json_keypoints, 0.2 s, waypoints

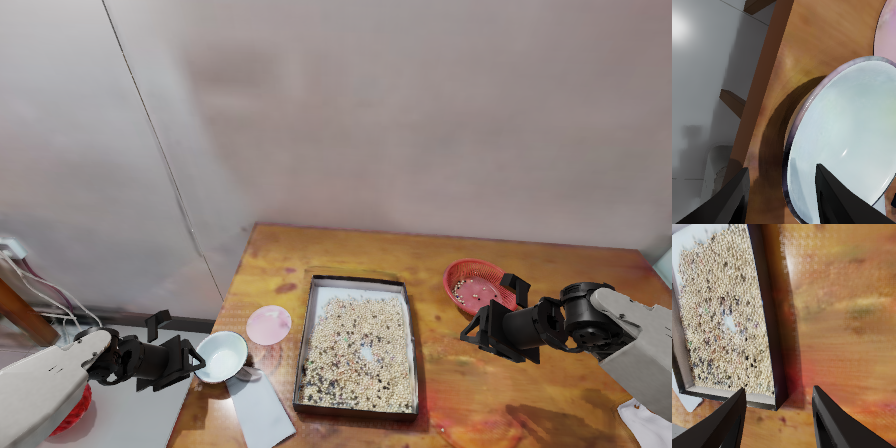R 464 -202 161, 29 41 -86, -22 -85 -48, 41. L 469 352 37, 28 -42 -87, 23 -85 48, 40. Base. Camera 155 60 729, 74 -1 -67, -1 -100 1
{"right": {"points": [429.1, -251.2, 264.7, 471.3, -176.2, 175.7, 457.6, -227.9, 146.5]}, "left": {"points": [435.7, 402.2, 140.9, 475.6, 326.8, 51.3, 462.0, 377.7, 22.5]}, "base": [0.0, 0.0, 0.000]}

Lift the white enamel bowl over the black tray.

{"right": {"points": [429.2, -251.3, 264.8, 471.3, -176.5, 175.7, 457.8, -227.7, 146.8]}, "left": {"points": [442.6, 406.3, 144.8, 484.4, 332.2, 55.1, 471.0, 383.1, 26.7]}, "base": [-0.2, 0.0, 0.000]}
